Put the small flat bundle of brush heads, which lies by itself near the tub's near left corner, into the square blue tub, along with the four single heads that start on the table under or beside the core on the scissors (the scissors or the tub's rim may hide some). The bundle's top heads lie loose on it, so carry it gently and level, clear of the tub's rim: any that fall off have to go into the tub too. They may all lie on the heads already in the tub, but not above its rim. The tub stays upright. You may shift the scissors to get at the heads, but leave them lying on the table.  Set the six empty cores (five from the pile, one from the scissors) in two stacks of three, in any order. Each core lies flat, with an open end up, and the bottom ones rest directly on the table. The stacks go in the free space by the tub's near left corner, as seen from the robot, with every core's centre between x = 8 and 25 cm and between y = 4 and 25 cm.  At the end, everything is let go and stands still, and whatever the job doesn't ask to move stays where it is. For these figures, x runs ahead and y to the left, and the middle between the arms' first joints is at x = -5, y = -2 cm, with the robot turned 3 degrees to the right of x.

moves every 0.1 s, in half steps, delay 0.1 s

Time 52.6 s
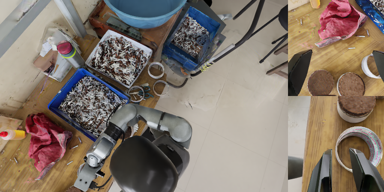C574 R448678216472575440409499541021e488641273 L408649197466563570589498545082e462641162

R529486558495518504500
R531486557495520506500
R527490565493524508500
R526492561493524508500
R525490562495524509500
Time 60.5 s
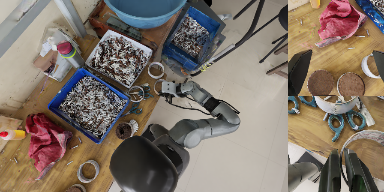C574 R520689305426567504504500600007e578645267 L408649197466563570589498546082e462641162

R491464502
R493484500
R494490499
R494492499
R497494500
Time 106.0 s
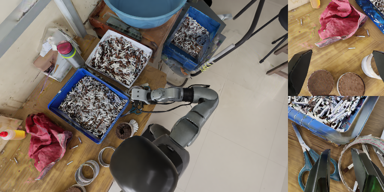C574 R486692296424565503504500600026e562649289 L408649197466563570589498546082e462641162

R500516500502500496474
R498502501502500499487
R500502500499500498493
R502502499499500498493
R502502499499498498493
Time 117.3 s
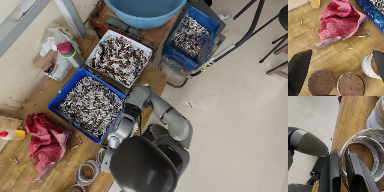C574 R469681225487575435403502522007e498644288 L408649197466563570589498546082e462641162

R493530498
R495518496
R495510496
R498508497
R499506496501498504516
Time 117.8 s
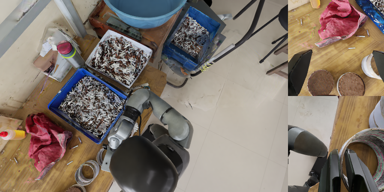C574 R468685225486575436403502523007e498646287 L408649197466563570589498546082e462641162

R499502496501498504516
R498502497502496503512
R498500497
R496500498
hold
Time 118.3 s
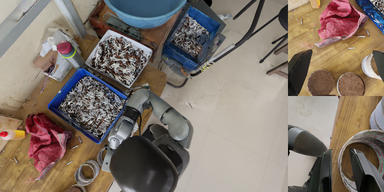C574 R468685225486575436403501522021e498646287 L408649197466563570589498546082e462641162

hold
R500482503
R501464504
R503444508e496480505
R509434508e496476505
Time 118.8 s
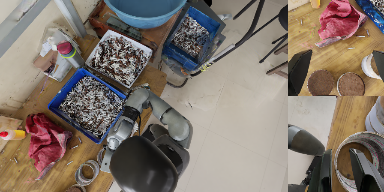C574 R467682226485576437402499521021e497645287 L408649197466563570589498546082e462641162

R506452508
R505474504
R504494502
R503496500
hold
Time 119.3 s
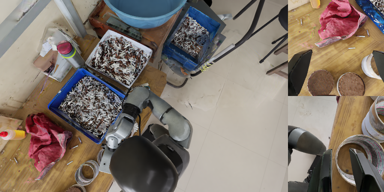C574 R468675227486576437402500522021e497642288 L408649197466563570589498546082e462641162

hold
hold
hold
hold
R500500513497508502500
R499500526495514504500
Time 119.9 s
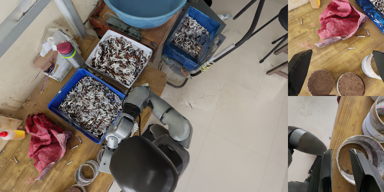C574 R468675227486576436402500522021e499643289 L408649197466563570589498546082e462641162

R500500546492526506500
R500500556490532507500
R500498566490538510500
R500496566489538511500
R500496568489540511500
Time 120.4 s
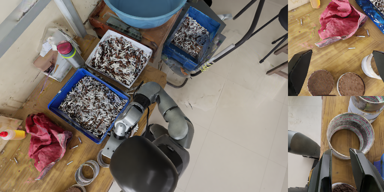C574 R469675239468571437410498543021e509647295 L408649197466563570589498546082e462641162

R498494570487540513500
R498492570488540514500
R496492571488540514500
R495492569488540514500
R495492572488540514500
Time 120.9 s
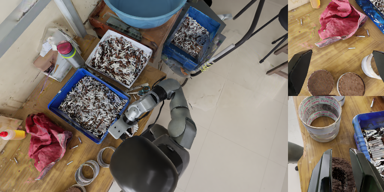C574 R470676255445563446428497570021e529651300 L408649197466563570589498546082e462641162

R496492576489542516500
R498492582491542517500
R509492584494540515500
R517494585495536514500
R520496578496530511500
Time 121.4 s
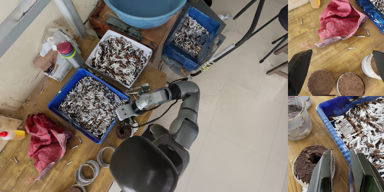C574 R472676271426554461454500589021e547651297 L408649197466563570589498546082e462641162

R526496573499524511500
R533498573500522507500
R541500577502520506500
R526496553504514505500
R530500552504512505500
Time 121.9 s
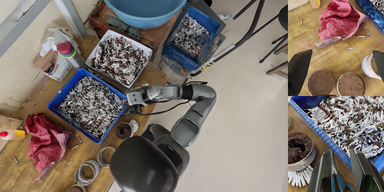C574 R480677287417550475472502596021e561647291 L408649197466563570589498546082e462641162

R541504554504510502500
R555512569503514500500
R536504550504510502500
R536506550504510499500
R545514552502510496500
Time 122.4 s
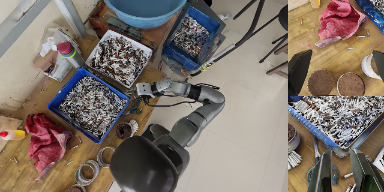C574 R488677297414548482479500598021e567645286 L408649197466563570589498546082e462641162

R553520560502512496500
R541516547502510496500
R528526534503506490500
R521536524503504485500
R519542518501504482500
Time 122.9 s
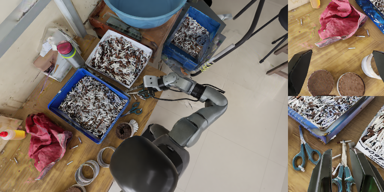C574 R494680306415551488486500599021e568645284 L408649197466563570589498546082e462641162

R520540513501502482500
R517536509501502484500
R515530506500502487500
R512526503500502487500
R511526501500500487500
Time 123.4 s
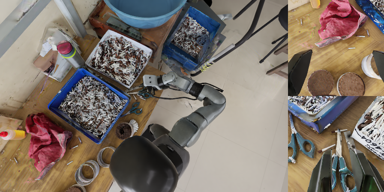C574 R496686309419558489487500599021e567646286 L408649197466563570589498546082e462641162

R510526503501500489500
R510526503501500489500
R511524501501500489500
R511522501500502490500
R511516501501502492500
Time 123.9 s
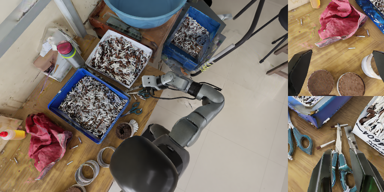C574 R496688309421561489486500599021e566646287 L408649197466563570589498546082e462641162

R508512501500500493500
R507510500
R509510498
R512512499
R507508500
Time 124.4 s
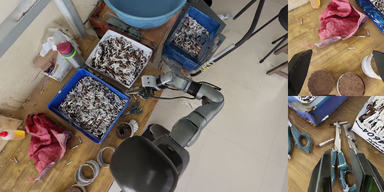C574 R496689310423563490487500599021e566646287 L408649197466563570589498546082e462641162

R504504499
hold
hold
hold
hold
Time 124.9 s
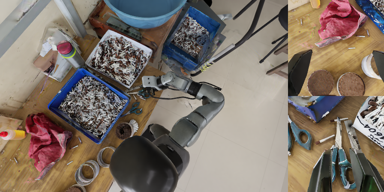C574 R497690310424564489487501599021e566646287 L408649197466563570589498546082e462641162

R486512498501502502500
R473526498
R461542495
R462554494498504497500
R474552492496504495500
R485546494499504496500
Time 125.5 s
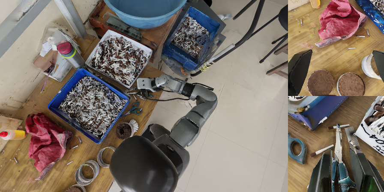C574 R490697309423563491488500599021e561651289 L408649197466563570589498546082e462641162

R495528496500502497478
R495512496500500500478
R500510500498500497488
R502508499498502497488
R502508499498502497488
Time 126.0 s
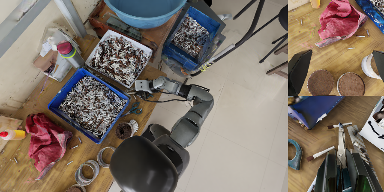C574 R488699309423563491488499599012e560653289 L408649197466563570589498546082e462641162

R506492501
R509478505
R528476529
R537474548
R526478543500500507490
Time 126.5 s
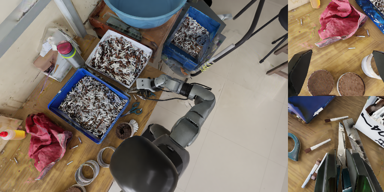C574 R492698311425566491489501599012e560652289 L408649197466563570589498546082e462641162

R528482549502500506490
R534486554502498506490
R539488561
R540492562505498504490
R540496562505498504490
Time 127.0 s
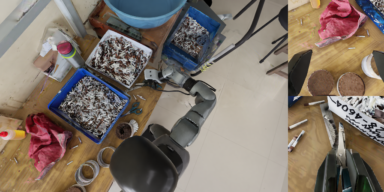C574 R501697322424565491490502599012e560651290 L408649197466563570589498546082e462641162

R530498545
R518512524
R507522510
R500516507500498503514
R501506504501498502512
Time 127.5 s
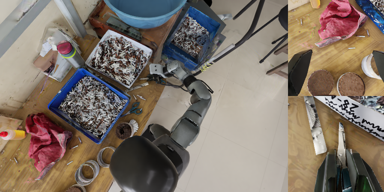C574 R505699329423563491489500599013e557653291 L408649197466563570589498546082e462641162

R503506500499500498509
R502504499
R502506499
R502504499
R502488499
R502470499
R500448497
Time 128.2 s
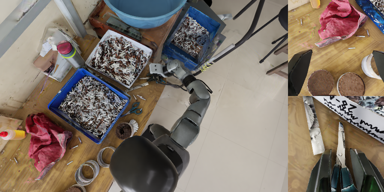C574 R506699329424564491489500599023e557652292 L408649197466563570589498546082e462641162

R493428500502500506500
R485436504504498509500
R485458504503498510500
R485476504502498509500
R489478506503498508500
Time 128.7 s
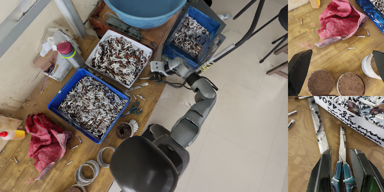C574 R507692329425566491490502599023e560648292 L408649197466563570589498546082e462641162

R491480504502498506500
R491482504502498506500
R492484503502498506500
R495490504
R498494501
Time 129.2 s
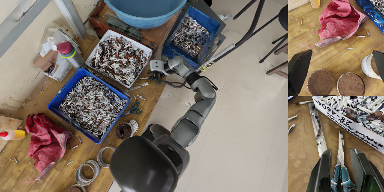C574 R506690329424564491489501599023e560647292 L408649197466563570589498546082e462641162

hold
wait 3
R499502478500508500500
R498502458500514500500
R493498435500520500500
R484492427502524503500
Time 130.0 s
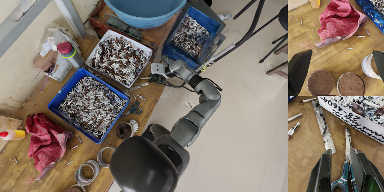C574 R507692323424565496496502600023e565645288 L408649197466563570589498546082e462641162

R482490428504522505500
R483488435504522505500
R487492444502520503500
R492496450501516502500
R497500460501514502500
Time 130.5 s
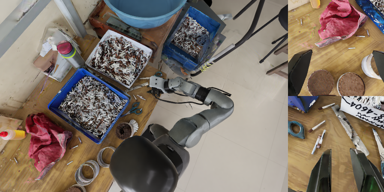C574 R505691310424564508510500600023e572642280 L408649197466563570589498546082e462641162

R500502467500512500500
R500504477500508500500
R501504482497506500500
R504506482497508500500
R505506481497508500500
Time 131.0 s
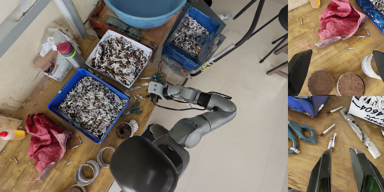C574 R504690305424563513516499599023e574643277 L408649197466563570589498546082e462641162

R504506482499506498500
R503506485499506498500
R504506482499506498500
R505508481497506500500
R506508485
